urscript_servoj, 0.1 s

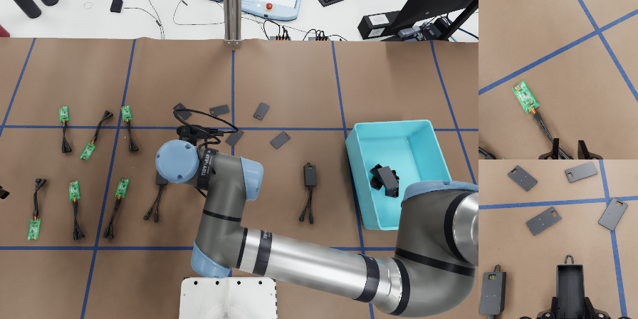R joints 20 -33 77 -88 90 79, 417 85 77, 23 1 -97, -6 -100 -3, 35. L joints -54 -76 -109 -108 -128 -192, 353 627 108, -10 7 -99, 50 87 1, 28. Camera 193 -21 796, 34 -1 -94, -1 -100 1
servoj([0.3496, -0.5683, 1.3475, -1.5288, 1.5634, 1.3792]) # right
rq_move(152) # right
servoj([-0.9488, -1.3218, -1.9020, -1.8871, -2.2272, -3.3591]) # left
rq_move(175) # left

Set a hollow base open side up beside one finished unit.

servoj([0.3096, -0.4310, 1.1003, -1.4078, 1.5181, 1.3725]) # right
rq_move(255) # right
servoj([-0.7932, -1.3049, -1.8733, -2.0285, -2.1999, -4.0123]) # left
rq_move(174) # left
